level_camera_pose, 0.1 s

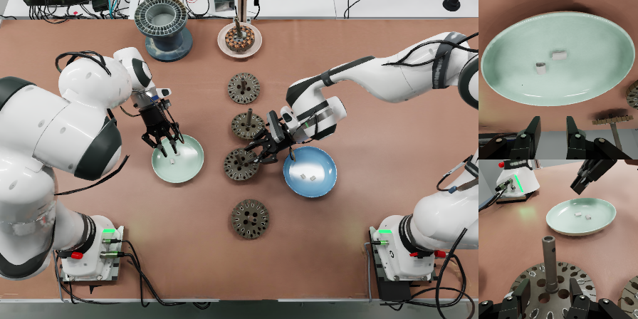R 40 966 369, -81 52 -26, -21 16 96, 50. L -243 947 375, 31 66 -69, 94 -10 33, 33. Camera 1043, 0 94 34, 100 0 0
R510741342419552474479516596050 L439737344531566431594490533033

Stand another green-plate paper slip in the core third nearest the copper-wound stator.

R510741342419552473479516596050 L436739344526563427594500533033
